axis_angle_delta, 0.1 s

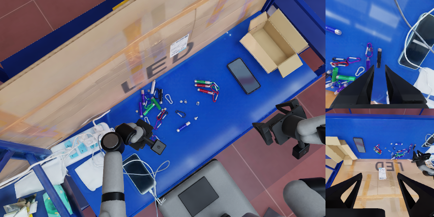R 269 -246 326, 54 1 -84, -2 100 0, 89. L 458 84 54, -19 -7 -98, -36 93 0, 26. Camera 316 97 1102, 19 -13 -97, -58 -82 0

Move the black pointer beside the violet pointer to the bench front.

left position: -0.1 0.0 -0.6; rotation: 0.07 0.66 0.75 0.3; gripper: 2.6
